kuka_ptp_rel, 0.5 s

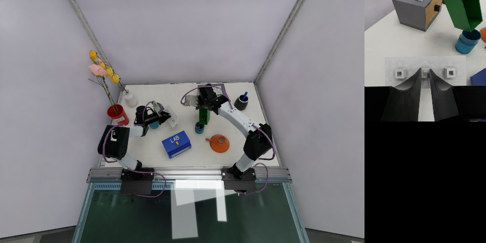R joints 32 95 83 -36 5 -59, 399 -108 204, 61 28 -74, -79 10 -61, 3. L joints -10 93 33 44 47 12, 359 120 126, 51 -84 -18, -85 -52 0, 16. Camera -170 0 962, 50 3 -87, 0 -100 -3

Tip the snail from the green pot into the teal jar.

R: PTP_REL {A1 2.97, A2 -4.16, A3 -7.22, A4 7.23, A5 4.58, A6 -2.42}
R: GRIP(0.0)
L: PTP_REL {A1 0.00, A2 0.00, A3 0.00, A4 0.00, A5 0.05, A6 0.00}
L: GRIP(0.0)
